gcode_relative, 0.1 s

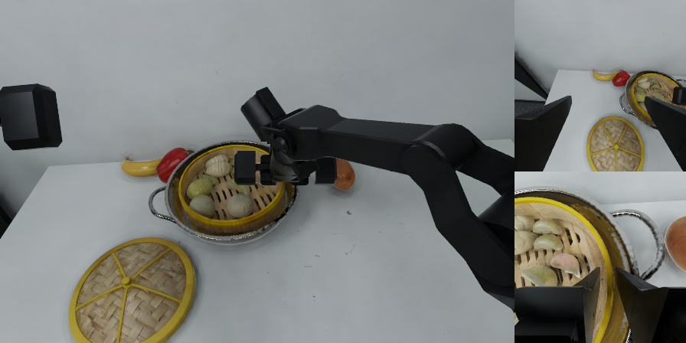R 496 -28 74, 53 5 -84, -3 -100 -8, 18. L 357 306 335, 76 3 -65, 3 -100 -1, 86. Camera 35 3 549, 71 3 -70, -3 -100 -8

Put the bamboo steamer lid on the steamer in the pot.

T1 G91 G1 X-1.7 Y-0.1 Z5.8 A0.0 B0.0 C0.0 S18.4
